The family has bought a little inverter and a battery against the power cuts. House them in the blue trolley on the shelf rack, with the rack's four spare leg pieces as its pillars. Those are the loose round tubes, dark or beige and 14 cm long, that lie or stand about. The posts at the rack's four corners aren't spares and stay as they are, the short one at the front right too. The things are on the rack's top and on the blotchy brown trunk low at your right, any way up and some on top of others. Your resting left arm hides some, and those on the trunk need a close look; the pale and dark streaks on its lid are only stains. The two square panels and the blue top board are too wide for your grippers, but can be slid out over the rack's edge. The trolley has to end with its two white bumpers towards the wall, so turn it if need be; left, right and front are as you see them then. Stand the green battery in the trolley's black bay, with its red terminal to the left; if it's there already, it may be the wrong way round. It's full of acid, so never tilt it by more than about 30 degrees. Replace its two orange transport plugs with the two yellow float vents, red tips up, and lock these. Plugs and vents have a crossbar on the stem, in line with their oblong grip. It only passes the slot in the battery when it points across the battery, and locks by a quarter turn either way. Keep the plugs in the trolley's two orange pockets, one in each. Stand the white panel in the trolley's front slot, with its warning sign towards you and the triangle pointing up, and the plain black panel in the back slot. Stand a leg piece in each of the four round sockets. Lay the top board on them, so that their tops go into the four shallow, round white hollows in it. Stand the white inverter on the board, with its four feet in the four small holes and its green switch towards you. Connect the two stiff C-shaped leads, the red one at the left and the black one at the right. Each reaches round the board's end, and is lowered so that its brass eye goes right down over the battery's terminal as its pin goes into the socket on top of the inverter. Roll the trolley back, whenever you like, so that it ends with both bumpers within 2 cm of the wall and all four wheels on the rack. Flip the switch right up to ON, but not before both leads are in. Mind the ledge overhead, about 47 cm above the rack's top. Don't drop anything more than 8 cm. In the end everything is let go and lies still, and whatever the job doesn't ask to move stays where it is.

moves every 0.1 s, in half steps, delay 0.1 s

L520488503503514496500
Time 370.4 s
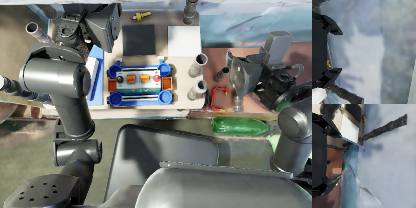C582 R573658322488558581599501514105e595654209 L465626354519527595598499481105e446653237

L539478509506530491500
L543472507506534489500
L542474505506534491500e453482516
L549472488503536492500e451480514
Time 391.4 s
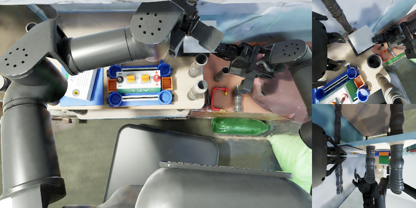C582 R552672328405500531500400500005e610625252 L519655327512598518441521422061e439603279

L487484467509538508500
L488488465509538510500e463472494
L485488467509538508500e464470494
L485488467509538508519
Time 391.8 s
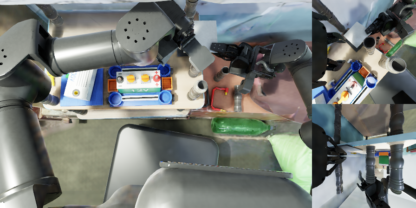C582 R552672328405500531500400500005e610625252 L517652320512597520421522443061e431599277

L483490469509538508519
L485490469511538508514
L482492473511538506500
L485494471512538504500
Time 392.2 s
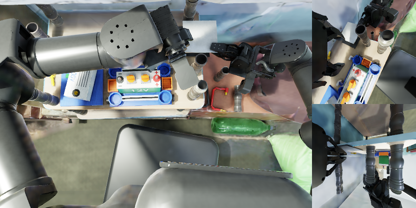C582 R552672328405500531500400500005e610625252 L514650313513596523407520468079e424595275

L482494475512536504500
L484494473513538504500
L484494475513538504500
L482496475512536504500
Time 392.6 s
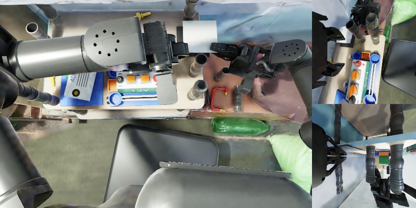C582 R552672328405500531500400500005e610625252 L511649308518595527402519497079e418593272

L481496479514536502500
L481496479514538500500
L483496479514538502500
L481496481514536502500
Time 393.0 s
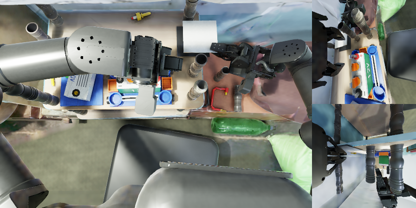C582 R552672328405500531500400500005e610625252 L508649303524592530405517525079e412590268

L483498479514536500500
L481500481514536500500
L481500481512536500500
L481498483512536500500
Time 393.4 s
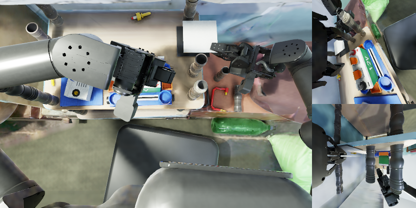C582 R552672328405500531500400500005e610625252 L505649299533589531415514551079e407588264

L481498483514536500500
L483498483514536498500
L481498483514536498500
L480498485514536500500
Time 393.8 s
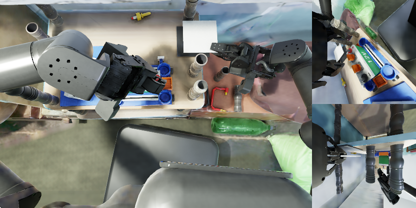C582 R552672328405500531500400500005e610625252 L501649295542586529432508573079e402587259

L480498485512538500500
L480498486512538500500
L478500488512536500500
L478502488510536502500
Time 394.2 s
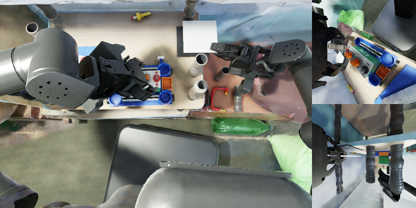C582 R552672328405500531500400500005e610625252 L497649292550584523455501589079e398586254

L475504490508538501500
L473504493508538503500
L468508495505538505500
L469510505499532506500
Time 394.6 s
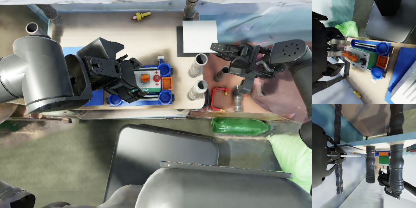C582 R552672328405500531500400500005e610625252 L492650290553584512483497598079e394586249

L469512515495524507500
L474508520495514507500
L481506515495510505500
L492502509498506502500
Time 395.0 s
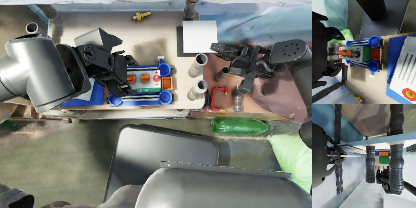C582 R552672328405500531500400500005e610625252 L487652292550587502496500600079e394586248

L497502506
hold
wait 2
L503516505
L507530507502500498500
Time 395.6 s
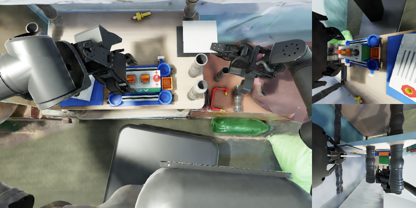C582 R552672328405500531500400500005e610625252 L487653294550587502497500600079e394586249

L506530503
L504526501
L506522503
L506520501
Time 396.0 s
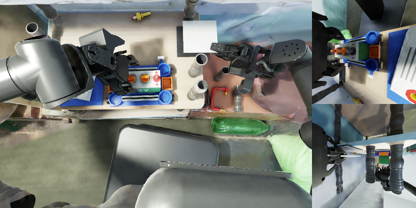C582 R552672328405500531500400500005e610625252 L488658294551586502497500600079e395588250

L504514501
L504512501
L504514501
L504516501
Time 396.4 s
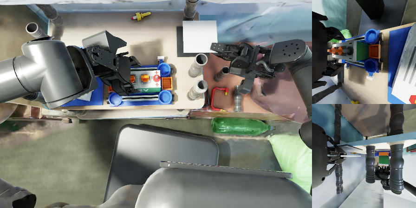C582 R552672328405500531500400500005e610625252 L489661294551586502497500600079e395589251

L504516501
L504510501
L502504500
hold
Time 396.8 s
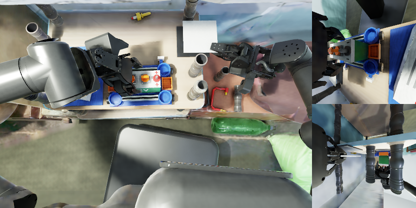C582 R552672328405500531500400500005e610625252 L490663294551586502497500600079e396590252

L500502500502500500460
L500502500502500500460
L500500498500500500466
L500500500500500500481
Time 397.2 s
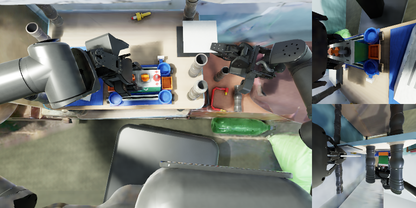C582 R552672328405500531500400500005e610625252 L490663294551586502497499600056e396590252

L500500500500500500481
L500500500500500500481
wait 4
L499498496
L499498494
L499498516
L499498542
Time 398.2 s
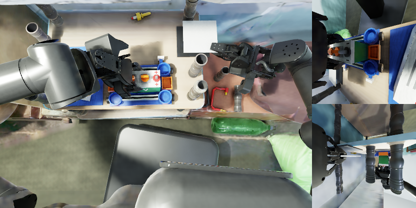C582 R552672328405500531500400500005e610625252 L490663294551586501497500600056e396590252

L498498560
L498498562
L500498561
L500498561
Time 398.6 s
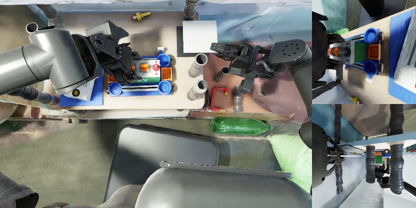C582 R552672328405500531500400500005e610625252 L489663306551586502497500600056e400589256

L500498561
L500498559
L498498560
L498498559
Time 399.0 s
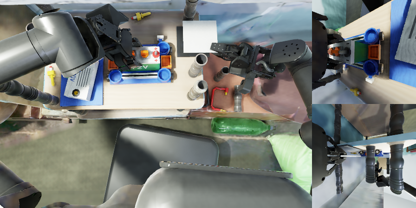C582 R552672328405500531500400500005e610625252 L489663317551586502497500600055e404589261

L500498538
L501498533
L501498533
L500498536
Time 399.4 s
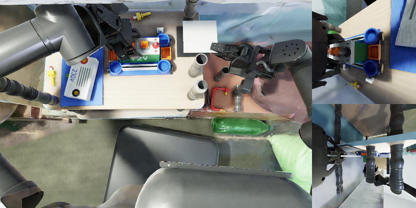C582 R552672328405500531500400500005e610625252 L489663325551586502497500600055e407589264

L500498522
L500498502
L502498488
L501498482
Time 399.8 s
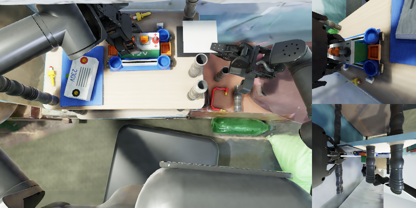C582 R552672328405500531500400500005e610625252 L489663327550586503497499600055e408589265

L501498482
L502498488
L502498490
L500498488
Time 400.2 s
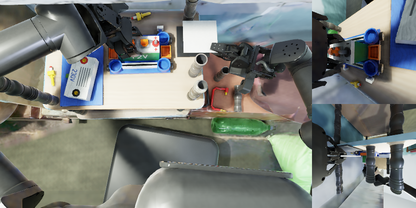C582 R552672328405500531500400500005e610625252 L489663324550586503497499600055e407589264

L501498484
L502498490
hold
hold
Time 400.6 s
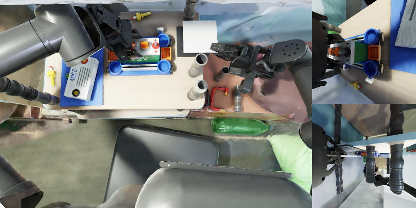C582 R552672328405500531500400500005e610625252 L489663322550586502497499600055e406589263

hold
L500474498
L498450498
L477434478504506503490
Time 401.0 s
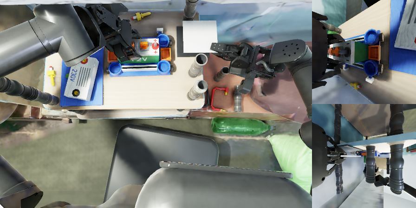C582 R552672328405500531500400500005e610625252 L488660321550587501497501600055e404587261

L458428459509510506490
L458448426507516505490
L473466404504522503490
L488486389500528502490
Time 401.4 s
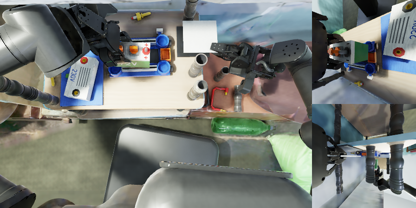C582 R552672328405500531500400500005e610625252 L480650307547588499506498600055e396582252

L494496390500530500490
L501530407498532498490
L507560424494530497490
L508570455492520497490
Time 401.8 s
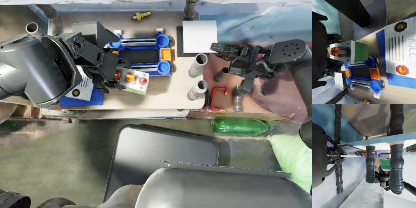C582 R552672328405500531500400500005e610625252 L480656289546588488527499596055e391584245

L510566477495512495490
L506546499499506496490
L502530498
L502518502
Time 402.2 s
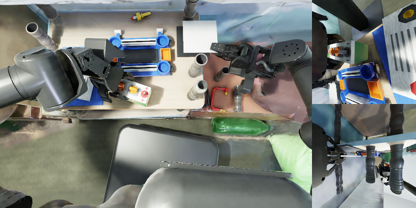C582 R552672328405500531500400500005e610625252 L481666286547587483533501595055e392587245

L504514503
L504506503
hold
hold
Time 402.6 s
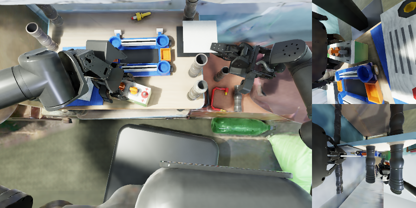C582 R552672328405500531500400500005e610625252 L481668286547587483533501595055e392588246

hold
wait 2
L502498500500500500521
L502498500500500500521
L500500500500500500518
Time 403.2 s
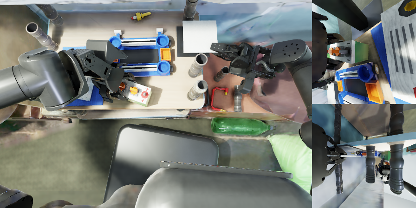C582 R552672328405500531500400500005e610625252 L481667286547587483533500594070e392588246

L498502498500500500506
hold
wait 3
L489480504
L478462509
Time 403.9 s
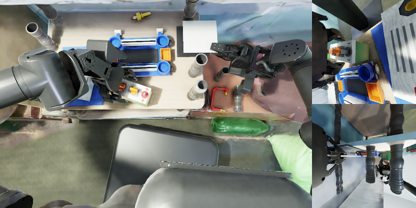C582 R552672328405500531500400500005e610625252 L480667286547587483533501594075e392587245

L474450512
L476448510
L487468506
L497488504
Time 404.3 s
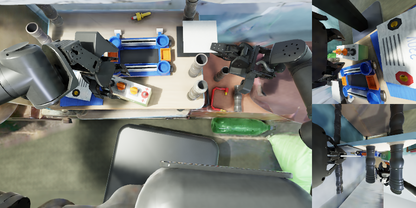C582 R552672328405500531500400500005e610625252 L476658288547587484533500594075e390585241

hold
hold
L494492499504506513500
L488486502510512526500
L491482505513514531500
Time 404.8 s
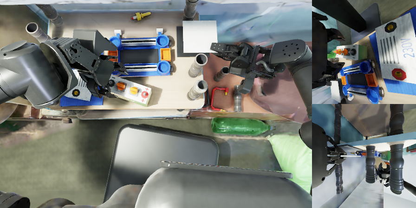C582 R552672328405500531500400500005e610625252 L474657288538591485536500593075e391583243

L489482502513514531500
L492486501511512530500
L494490501511510530500
L498498500513508533500
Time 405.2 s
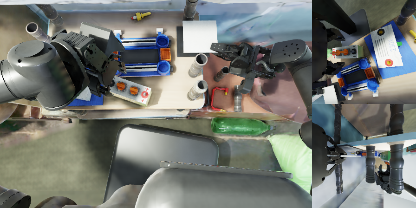C582 R552672328405500531500400500005e610625252 L471654289516598491543502590075e396579251

L501502496513506533500
L512504492513502531500
L520504491518496527500
L526508490511492510500
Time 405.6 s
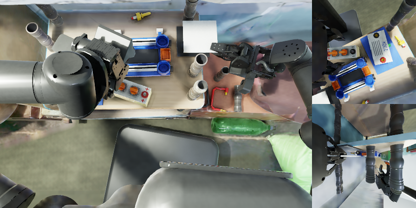C582 R552672328405500531500400500005e610625252 L473655289494600502542501591075e404575261

L528514490499490494500
L523516498495488491500e509518510
L520512499497490491500e509512510
L516508501499494494500
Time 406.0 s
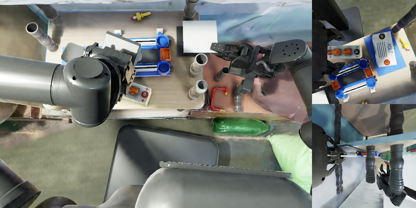C582 R552672328405500531500400500005e610625252 L478657287498600500536500593075e409577266

L510506500499496496500
L506504501
hold
hold
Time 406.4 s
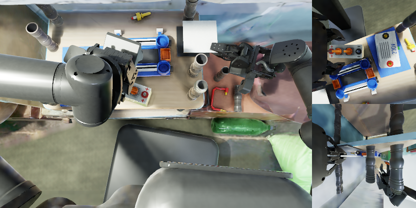C582 R552672328405500531500400500005e610625252 L479658287500600499534500594075e409579266

hold
Le498530500
hold
L501502494
hold
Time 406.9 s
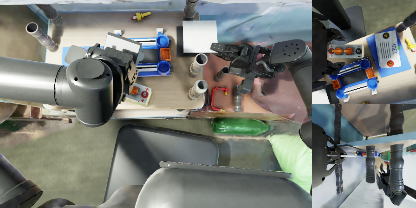C582 R552672328405500531500400500005e610625252 L479658287500600499534501594075e409582266

hold
hold
hold
hold
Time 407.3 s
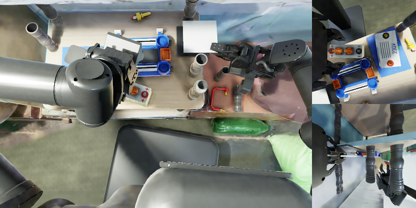C582 R552672328405500531500400500005e610625252 L479658287500600500534500594075e409582266

L500518500
L502534500
L500532498
L502524498
